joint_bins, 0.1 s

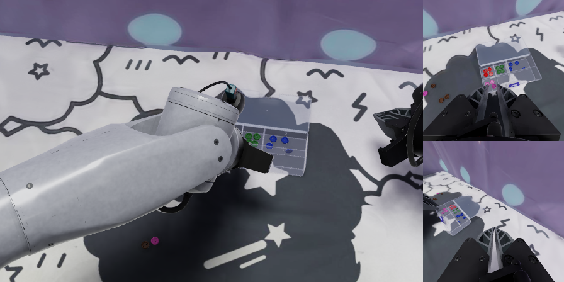R joints -21 -38 -20 -60 80 -3 23, 574 -265 73, 62 48 -62, 61 -79 0, 0. L joints 36 -80 -11 -66 -98 38 48, 523 -53 36, 44 -15 -88, -32 -95 0, 16. Camera 89 -54 842, 49 3 -87, 6 -100 0

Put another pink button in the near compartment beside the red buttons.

128 128 128 128 128 128 128 0 127 139 128 123 130 130 120 61
